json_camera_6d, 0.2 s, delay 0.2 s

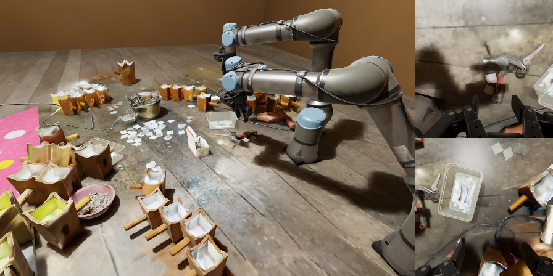R 131 -360 1390, -1 85 53, -39 -49 78, 87. L 185 -104 1159, 21 74 63, -56 -44 70, 56. Camera 681, 0 -85 -53
{"right": {"position": [0.131, -0.360, 1.390], "rotation": [-0.919, 0.203, -0.338, -0.395, -0.491, 0.776], "gripper": 0.087}, "left": {"position": [0.185, -0.104, 1.159], "rotation": [-0.805, 0.500, -0.320, -0.555, -0.444, 0.703], "gripper": 0.056}}

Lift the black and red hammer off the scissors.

{"right": {"position": [0.131, -0.360, 1.390], "rotation": [-0.919, 0.204, -0.338, -0.395, -0.492, 0.776], "gripper": 0.087}, "left": {"position": [0.184, -0.067, 1.228], "rotation": [-0.804, 0.501, -0.319, -0.555, -0.442, 0.705], "gripper": 0.056}}
